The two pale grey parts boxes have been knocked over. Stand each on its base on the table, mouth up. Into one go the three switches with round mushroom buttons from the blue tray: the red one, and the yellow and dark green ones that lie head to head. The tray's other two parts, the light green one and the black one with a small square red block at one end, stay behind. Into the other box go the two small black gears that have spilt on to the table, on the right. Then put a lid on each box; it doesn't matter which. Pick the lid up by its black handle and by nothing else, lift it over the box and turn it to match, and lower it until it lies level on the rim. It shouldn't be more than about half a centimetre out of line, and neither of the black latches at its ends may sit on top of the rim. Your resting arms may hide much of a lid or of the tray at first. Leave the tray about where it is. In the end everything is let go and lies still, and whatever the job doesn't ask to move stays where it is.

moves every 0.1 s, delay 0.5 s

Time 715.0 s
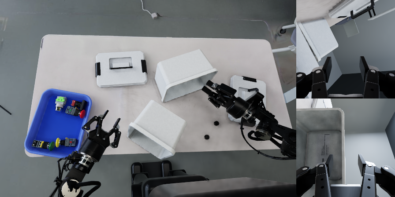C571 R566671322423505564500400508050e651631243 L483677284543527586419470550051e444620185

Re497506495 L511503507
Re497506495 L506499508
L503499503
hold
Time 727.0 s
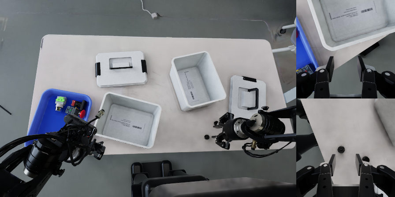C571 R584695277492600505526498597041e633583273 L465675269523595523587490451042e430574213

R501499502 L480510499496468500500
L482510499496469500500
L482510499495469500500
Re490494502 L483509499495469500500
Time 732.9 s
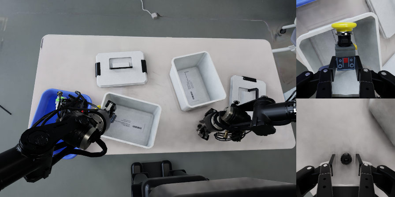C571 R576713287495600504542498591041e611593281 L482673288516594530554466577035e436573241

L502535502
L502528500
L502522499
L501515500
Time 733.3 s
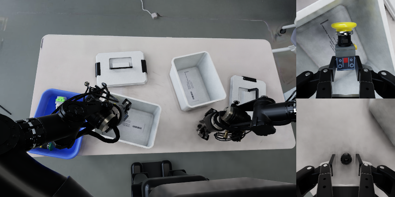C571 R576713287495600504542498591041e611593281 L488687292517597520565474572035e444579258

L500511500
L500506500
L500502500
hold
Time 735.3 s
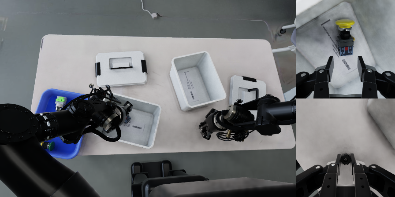C571 R576707287495600504542499591021e613587280 L487691291515597517566477572044e445582260

R494471551507501506490 L435524513498482516500e513505524
R493496557505501500490 L442531508493484517500e522509537
R490514560504501496490 L446530507491486518500
R490531552502501494490 L457528506490489515500
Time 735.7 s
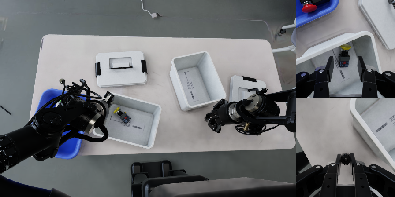C571 R575685294482598509541498591021e622573275 L469675296502595532553472580044e438572246

R490539543500501493490 L463528503490491512500
R492544530499501494490 L478523503495495507500
R493545521500501495490 L490520501498498503500e517511516
R495542510499501497490 L497512499e515502512
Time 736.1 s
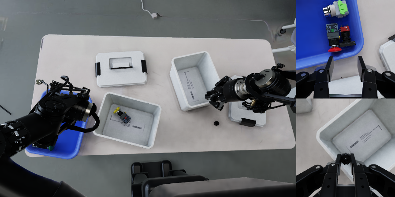C571 R572677316477596518542493591021e621571274 L444683300473593524536486592044e442575253

R495538505 L497502502
R497530503 L499498503
R498525500
R498517500 Le508496505
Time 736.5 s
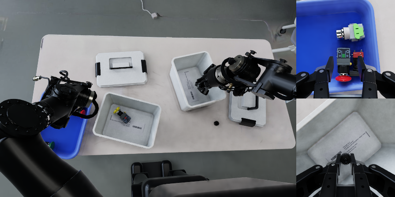C571 R568694333487597520543488589021e605590281 L432694300460591510526501597044e449583264

R499513499 Le509495506
R499506500 L499499502
R499502500
hold
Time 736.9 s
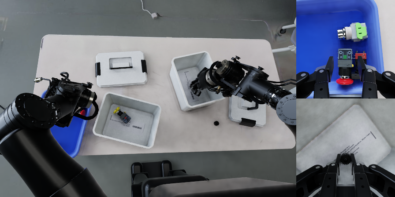C571 R567706335487597519543488589021e599603280 L432695301459591510527502596044e452583267

hold
hold
hold
hold
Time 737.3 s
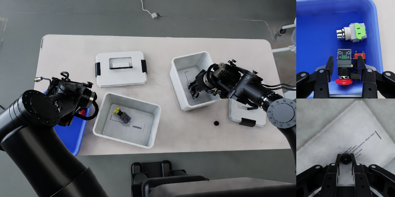C571 R567709335487597519543488589021e598608280 L432694301459590510527502596044e454583268

hold
hold
L499506500500499500500
L498513500500498500500
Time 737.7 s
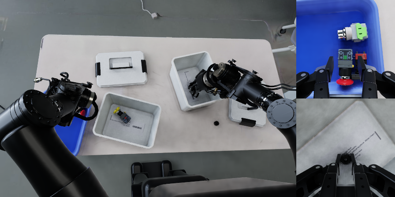C571 R567709335488597519543488589021e598608280 L432695301459590510527502596044e454583268

L496521498
L496525499
L496521498
L498517498
L498512499e507509504
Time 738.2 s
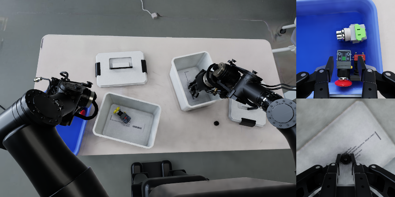C571 R567709335488597519543488589021e598608280 L431697301458590510525501597044e454585269

L499510499e507507504
L498504499
L501504496
L501503495
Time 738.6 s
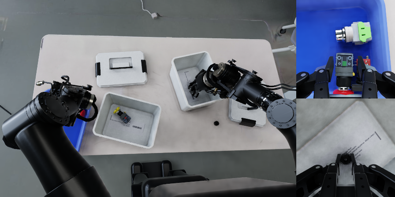C571 R567709335488597519543488589021e598608280 L429704301458590510525501597044e455591270

L501503495
L501503495
L501503495
L502503495
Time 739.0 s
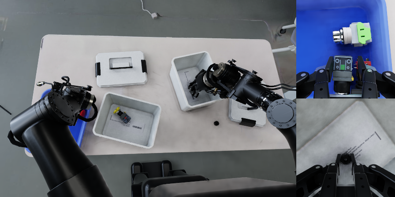C571 R567709335488597519543488589021e598608280 L429706302458590510525501597044e457593271

L502503495
L501503495
L501503495
L501503496
L501503496
L501503496
R500500500500500500521 L501503496499499499460
R500500500500500500521 L501503496499499499460
R500500500500500500517 L503502495499499499467
L502501496499500500467
L502501496499500499467
L502501497
L502502497
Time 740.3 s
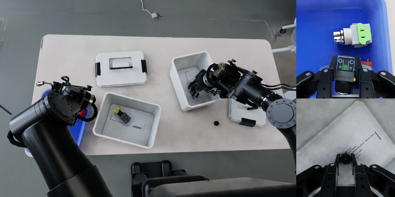C571 R567709335488597519543488589030e598608280 L428706302458590510525501597034e457593271

R501487498 L503496496
R502474497 L503491496
R505451496501499500500 L505477498500501500490
R508436493501497501500 L506466502502502499490
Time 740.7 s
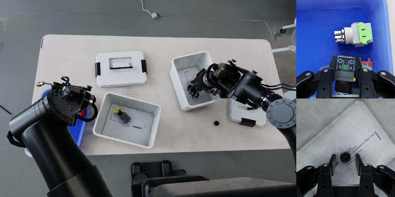C571 R567709335488597519543488589040e598606280 L429706302458590510525501597034e457592271

R517434479500491503500 L516455504505511493490
R525439467499487504500 L523449503508519488490
R533458452498485502500e551451475 L533449500509523485490
R536471445499484501500e550463471 L540452498509525484490
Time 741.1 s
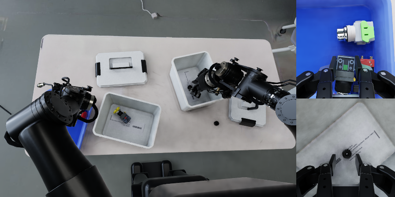C571 R568703333488598518542489590040e601599280 L431704300460591509525502597034e456589270

R533493441497485499500 L551459494507527485490
R531508445497485495500 L559466491505527488490
R525528455496486493500 L566482487502527491490
R521539467496488493500 L568495485500526494490
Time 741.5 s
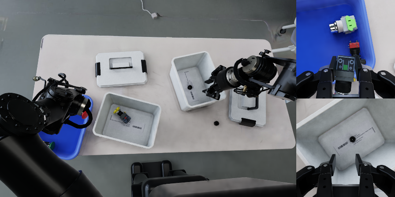C571 R578679319483598514525491596040e617574276 L440684300477594524548489587034e449571259

R516544476496491493500 L567510482497525498490
R511542482496493494500 L564521481496524501490e525513537
R505532491498496497500 L556530481495520502490e529522541
R501523495e500521506 L549534483494517503490
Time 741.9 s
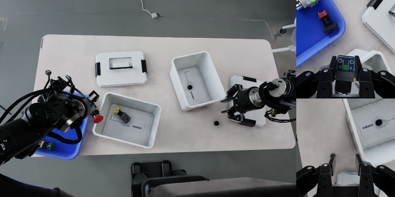C571 R592681298486599507502494600040e627568271 L463672297506594534575473561034e446561250

R500511498e503512502 L537537488495513503490
R499503500 L530538493497510503490
L519538497498506502490
L512535499499503501490
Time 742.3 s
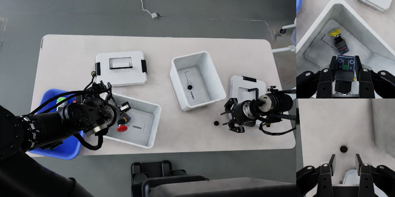C571 R597697291494600502492498600040e625576275 L489679291517595525591475534034e454564260

L505529502
L503523502
L501516504e498517502
L500511503e497513500
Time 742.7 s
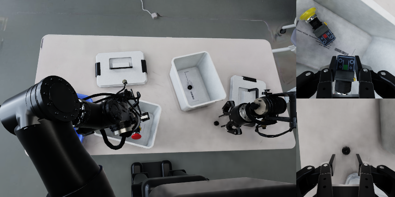C571 R597700291494600501491498600040e625579276 L501692289517597517595480522034e465574272

L500505503
L500502503
L501500503
L501500503
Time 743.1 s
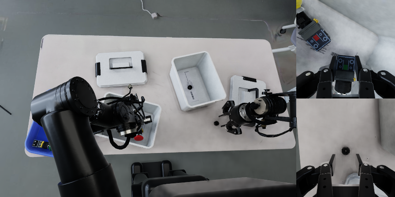C571 R597700291494600501491498600040e625579276 L503703289516597516596481521034e469584276

L500499503
L500499503
L500500502
hold
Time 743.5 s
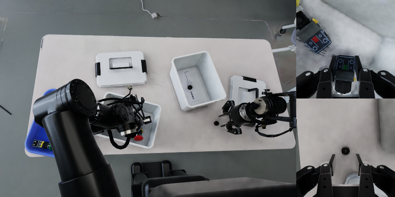C571 R597700291494600501491498600040e625580276 L503705289516597516596481521034e468587276

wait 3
R499507499 L500500500500500500514
R499514499 L500500500500500500510
R499520499 L500500500500500500508
R498523499
R498521499 L499487499
R498517498 L498474498
R499511499 L494460499501499499500
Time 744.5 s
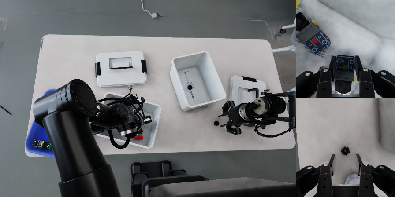C571 R597702291494600502492498600040e625581276 L503705289516597516596481521039e468587276

R499508499 L491452498501498499500
R499504500 L473452496502491498500
R498502500 L457455494503485496500
L442464491503480496500e442475439
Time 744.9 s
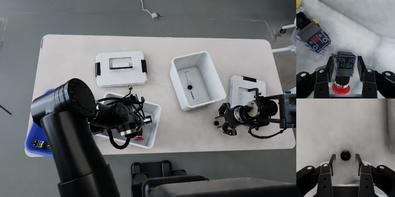C571 R597711291494600501492498600040e623588278 L502701289516597516596481521043e466582274

L438470491504477497500e444486429
L434482489502475498500
L434489490502475499500
L432501490501473502500
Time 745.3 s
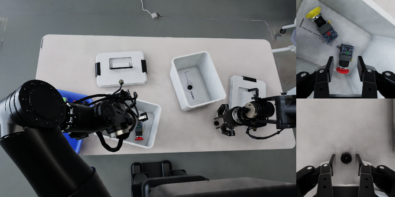C571 R597713290494600501492498600040e623590279 L492683286517596520592477531043e455568261

L433508490500473502500
L433514487497473504500
L434517486496472505500
L436518484494474507500
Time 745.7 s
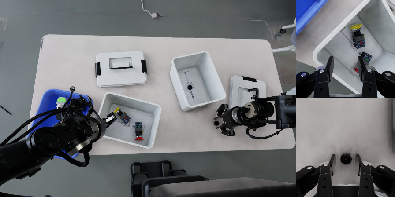C571 R597713291494600501492498600040e623590279 L465675280510595528577475558043e437565237

L437519482492475508500
L443517485491477508500
L447516485491479508500
L457516487492483507500
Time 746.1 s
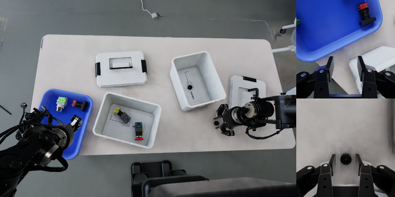C571 R597713291494600501491498600040e623590279 L439679274494596526550480584043e432568224

L465516489492486506500
L481516494495493504500
L492516497
L499510498
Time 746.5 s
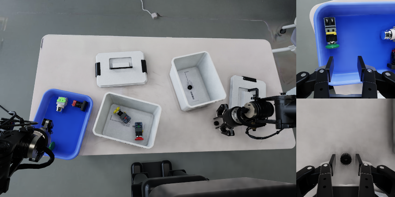C571 R597713291494600501491498600040e623590279 L418685267479597512522493597043e433569231

L500503498
hold
hold
R500500500500500500460 L500507502
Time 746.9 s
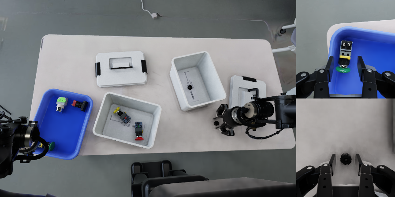C571 R597713291494600501491498600040e623590279 L407691264471596500506501600043e435574241

R500500500500500500460 L499513504501501500500
R500500500500500500473 L497520503
R501500500500500500479 L497524500
R501500500500500500479 L498521499
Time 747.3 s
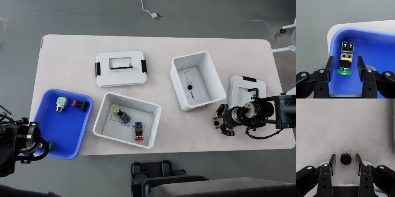C571 R597713291494600501491498600040e623590279 L406693264471596500506502600043e435575243

R501500500500500500479 L498517498
R501494500 L499512499
R501489500 L500509499
R501475502 L500505500
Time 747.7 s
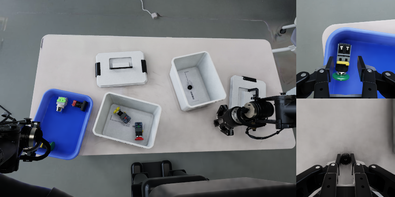C571 R597713291494600501491498600021e623590279 L405698265471596502506500600043e436579246

R501465503
R498452511504500501490
R496444517507500502490
R491440530510500503490
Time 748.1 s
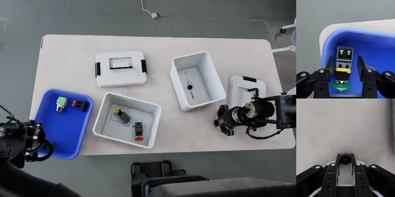C571 R596711290493600501491498600021e623587278 L405705265471596501507501600043e436585249

R486439538512500503490
R482455547513500501490
R480471551513500499490e490495502
R479496556512500496490e478514516
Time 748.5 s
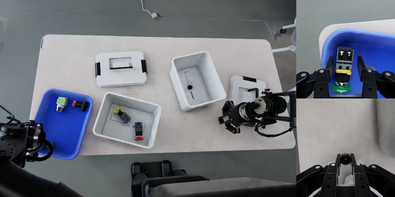C571 R596697292493600503491496600021e625577275 L404705265471596501507501600043e436586250

R477515559512501494490
R479532550510502492490
R480539541509503492490
R485543528506503494490
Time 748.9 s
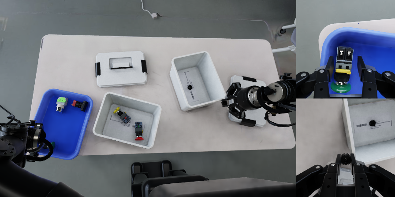C571 R590677308490598519492480598021e625566270 L405705265471596501507501600043e436586250

R488545519504502495490
R494542512502501497490
R497539507501500498490
R501531505
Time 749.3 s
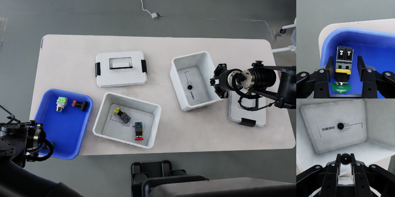C571 R582683332499593537493463593021e613576278 L405705265471596501507501600043e436586250

R501525502
R502517501
R501512500e503516498
R500506500e504510499
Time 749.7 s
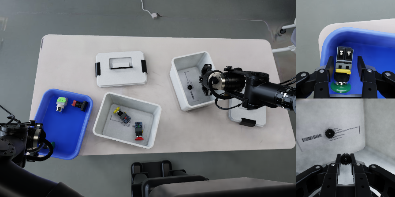C571 R577701341506590543493458590021e602595281 L405705265471596501507501600043e436586250

R501503499
hold
hold
hold
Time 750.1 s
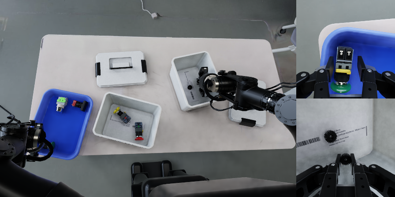C571 R577709341506590543492458590021e599603281 L405705265471596501507501600043e436586250

hold
R500500500500500500519 L500500500500500500460
R500500500500500500519 L500500500500500500460
R500500500500500500515 L500500500500500500471
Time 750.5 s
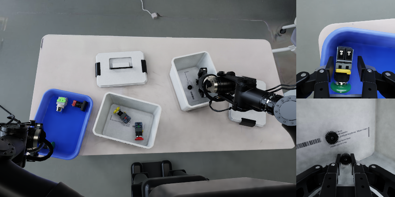C571 R577710341506590543492458590021e600605280 L405705265471596501507501600043e436586250

L500500500500500500474
L500500500500500500474
L500500500500500500474
hold
R500486498 L501495500
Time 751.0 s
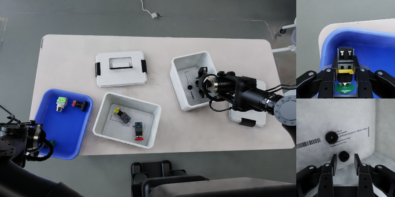C571 R577710341506590543492458590038e601605280 L405705265471596501507501600028e436586250

R500473495 L502490500
R499450493500503504500 L503479500
R501436489500506507500 L505470500501499500490
R510437488500514513500 L521467507505494496490
R518446486499522519500 L536467512508490492490
R530462486499526521500 L550467517511487488490
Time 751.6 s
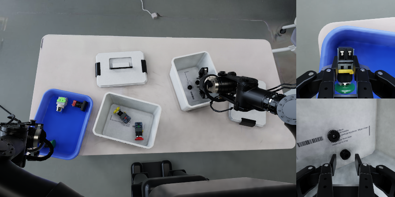C571 R578707340507591542493459591038e603601280 L405704265471596501507501600028e436584249

R535472488499527521500 L557468519512485487490
R541485486498528519500e545488473 L561468520510486486490
R544492486498529519500e540491471 L562468520508487485490
R547497487498528517500 L563469518505487484490
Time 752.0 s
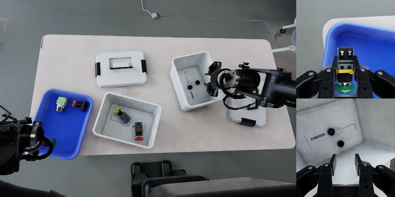C571 R581683333498592539518462591038e619583278 L414692267476597504500496600028e434575240

R549501487498529517500 L563471516503488484490
R550508484498530516500 L564478515499490485490
R550510483498530516500 L565484513496491485490
R549512483498530516500 L563500509493492488490
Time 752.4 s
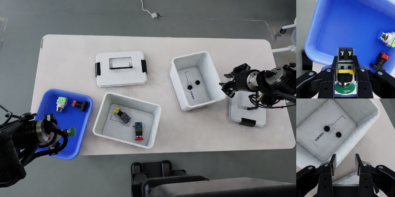C571 R593675330487591539557475578038e637578269 L434681273491599512479486597028e433569230

R550513483498530516500 L560514506490493491490
R549516483498530515500 L551527503489494495490
R550517483498531514500 L543533502490494498490
R542520485498526512500 L533537499492496500490
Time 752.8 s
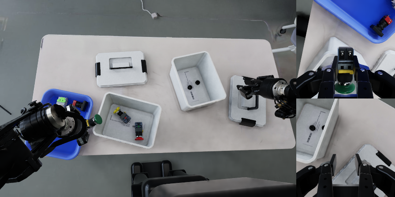C571 R612675326482589543588495547038e652579257 L461671280512598514457492590028e434568231

R536522489499522510500 L525537498494498500490
R520521495499513506500 L516535498496498500490
R507520499499504501500 L509533498e517520520
R499511501 L505527498e514516514
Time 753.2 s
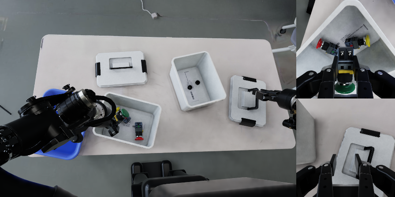C571 R634681321482585549598521500038e661583246 L487678284524597503445511583028e442571252

R499505499e502506498 L501522497
Re503505495 L500515498
R501501498 L499511498
L499506500
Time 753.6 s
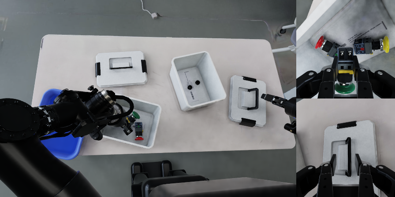C571 R643688320484584552593530480038e662586244 L495692285524597499443515581028e449580264

L498503500
hold
hold
hold
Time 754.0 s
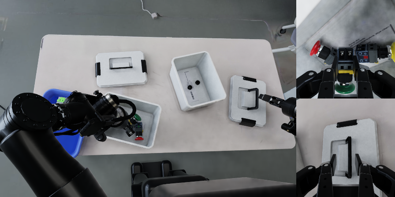C571 R643689320484584552593530480038e662588244 L495698284524597499443515581028e452584267

hold
hold
hold
R499506501 L500500500500500500514
